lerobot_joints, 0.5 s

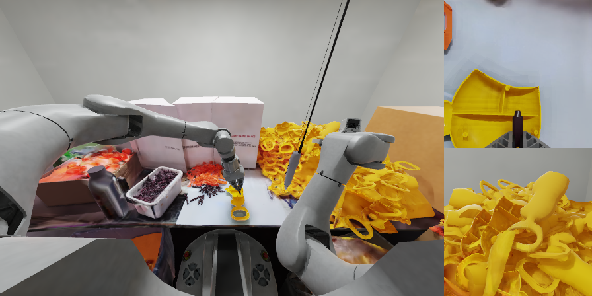R joints -64 16 17 -141 -76 -75 53, 318 -491 308, 83 -45 -34, -48 -88 0, 119. L joints -9 25 111 -93 -168 12 51, 275 -65 56, 19 -26 -95, 8 -96 28, 4. Base. Camera -241 24 573, 89 0 -46, 1 -100 0
{"right_j1.pos": -64.1, "right_j2.pos": 16.5, "right_j3.pos": 17.4, "right_j4.pos": -141.1, "right_j5.pos": -76.1, "right_j6.pos": -75.4, "right_j7.pos": 52.9, "right_grip.pos": 99, "left_j1.pos": -8.9, "left_j2.pos": 25.4, "left_j3.pos": 111.1, "left_j4.pos": -92.6, "left_j5.pos": -167.8, "left_j6.pos": 12.0, "left_j7.pos": 50.9, "left_grip.pos": 4, "forward.pos": 0.0, "left.pos": 0.0, "turn_left.pos": 0.0}

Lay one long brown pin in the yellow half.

{"right_j1.pos": -64.1, "right_j2.pos": 16.5, "right_j3.pos": 17.4, "right_j4.pos": -141.1, "right_j5.pos": -76.1, "right_j6.pos": -75.4, "right_j7.pos": 52.9, "right_grip.pos": 99, "left_j1.pos": -8.0, "left_j2.pos": 25.1, "left_j3.pos": 111.3, "left_j4.pos": -92.1, "left_j5.pos": -167.0, "left_j6.pos": 11.8, "left_j7.pos": 50.1, "left_grip.pos": 17, "forward.pos": -0.1, "left.pos": 0.1, "turn_left.pos": 0.0}
